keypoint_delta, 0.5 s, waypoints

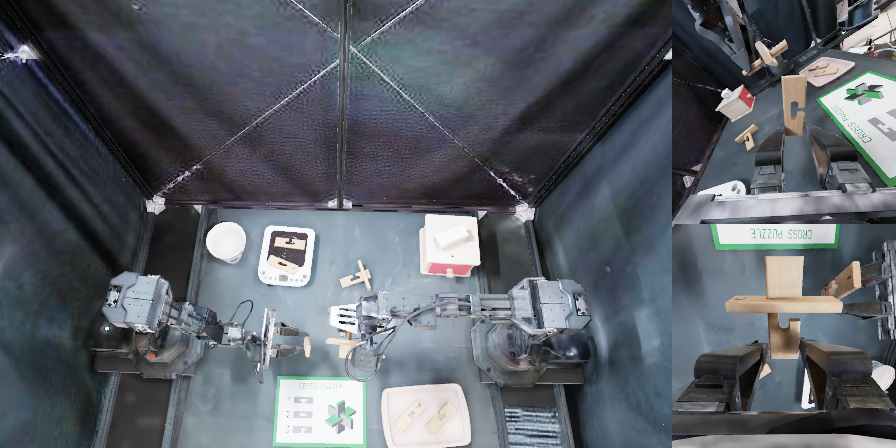R 34 1059 234, -30 95 1, -95 -30 5, 28. L -77 1150 212, 98 18 -7, -15 44 -89, 28. Camera 1257, 0 90 43, 100 -1 0

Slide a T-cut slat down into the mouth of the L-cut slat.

R501500500472491501526508498 L517511492509445519498481473
